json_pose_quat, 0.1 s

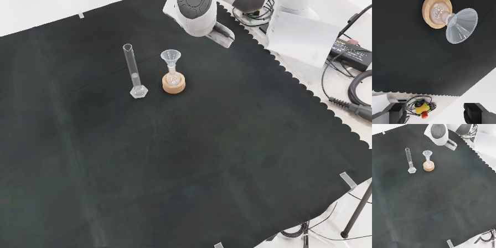R 410 68 240, -37 -59 -72, 57 -75 33, 58. Camera 750 701 748, -23 -54 -80, -89 45 -4
{"arm": {"position": [0.410, 0.068, 0.240], "rotation": [0.257, 0.896, 0.237, -0.273], "gripper": 0.058}}

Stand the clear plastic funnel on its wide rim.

{"arm": {"position": [0.461, 0.104, 0.194], "rotation": [0.363, 0.788, 0.311, -0.389]}}
